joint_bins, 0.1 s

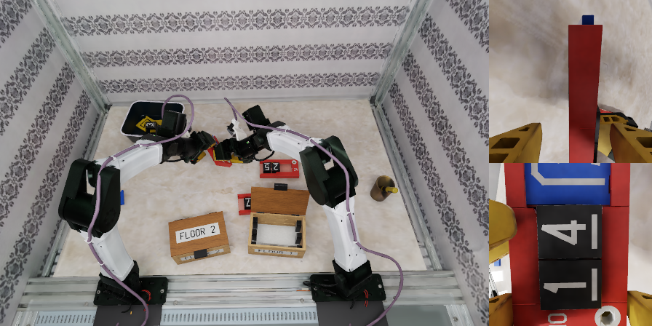R joints 29 126 94 -25 -43 21, 398 46 84, 1 78 -62, 37 -58 -73, 70. L joints -19 104 70 -15 21 -56, 426 101 105, 47 -51 -72, 32 -66 68, 44. Camera -167 -41 893, 56 2 -83, -1 -100 -3

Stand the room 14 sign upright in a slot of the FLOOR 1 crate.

128 128 128 128 128 128 162 128 128 128 128 128 128 15
